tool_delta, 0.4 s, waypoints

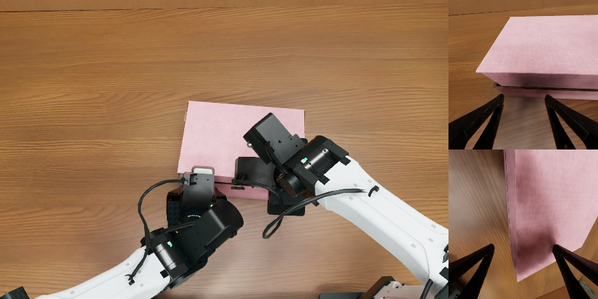R 118 776 232, 1 97 25, 5 -25 97, 88. L -49 815 212, 2 66 75, 100 4 -6, 60. Camera 902, 0 94 35, 100 0 0

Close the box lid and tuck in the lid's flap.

R499497505499500500499 L522504480496503500500
